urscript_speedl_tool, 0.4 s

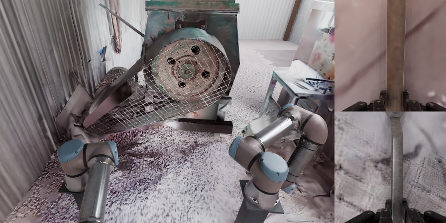R 712 1276 896, -5 100 2, -98 -5 -21, 19. L -243 1335 189, 0 100 0, -53 0 85, 28. Camera 1368, 0 55 83, 100 -1 0

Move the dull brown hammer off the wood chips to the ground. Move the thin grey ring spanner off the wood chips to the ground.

speedl(in_tool([0.000, 0.000, 0.000, 0.00, 0.00, 0.00]), a=5) # right
rq_move(255) # right
speedl(in_tool([0.002, 0.000, 0.010, 0.00, 0.00, 0.00]), a=5) # left
rq_move(255) # left
